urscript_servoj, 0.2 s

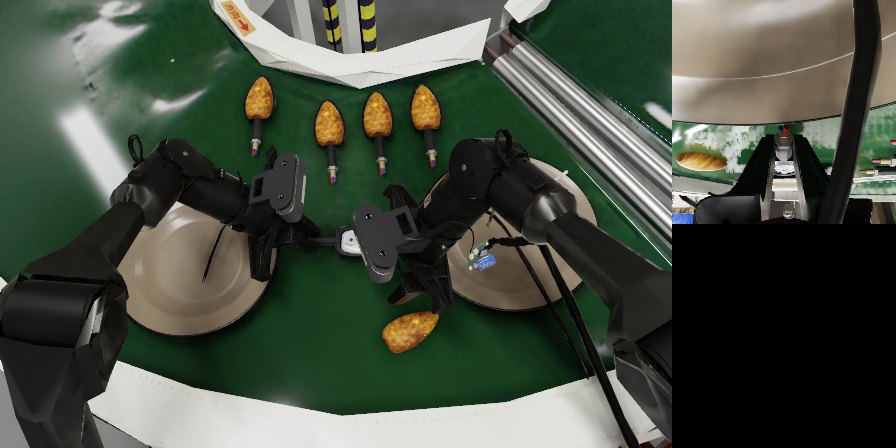R joints 33 120 -95 31 66 -90, 323 20 66, -14 47 -87, -95 -33 -2, 53. L joints -6 120 -83 -45 63 110, 395 122 26, 0 -64 -76, 100 -1 0, 14. Camera -12 -6 856, 46 10 -88, 4 -99 -10
servoj([0.5769, 2.0901, -1.6551, 0.5330, 1.1488, -1.5643]) # right
rq_move(96) # right
servoj([-0.0981, 2.0979, -1.4451, -0.7870, 1.0945, 1.9115]) # left
rq_move(213) # left

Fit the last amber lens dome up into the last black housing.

servoj([0.5448, 2.0405, -1.4397, 0.6462, 1.1661, -1.8866]) # right
rq_move(94) # right
rq_move(255) # left
